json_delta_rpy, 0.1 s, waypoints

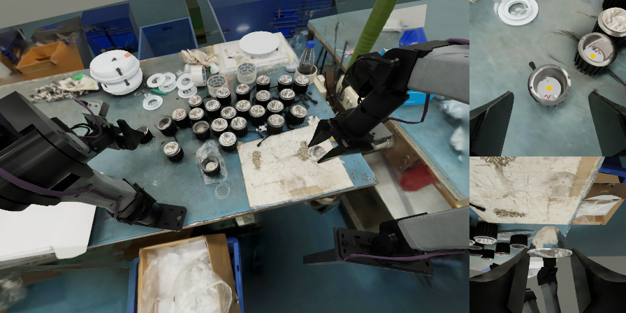R 198 -141 137, -14 30 -94, -92 -40 1, 47. L 250 466 84, 93 -12 -34, -12 -99 1, 87. Camera -89 0 571, 49 15 -86, 16 -98 -8

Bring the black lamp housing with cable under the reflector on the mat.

{"right": {"position": {"x": 0.3, "y": 0.4, "z": 0.0}, "rotation": {"roll": 0.5, "pitch": -0.1, "yaw": -0.2}, "grip": 0.48}, "left": {"position": {"x": 1.2, "y": -0.2, "z": -3.7}, "rotation": {"roll": -0.2, "pitch": 0.0, "yaw": 0.2}}}
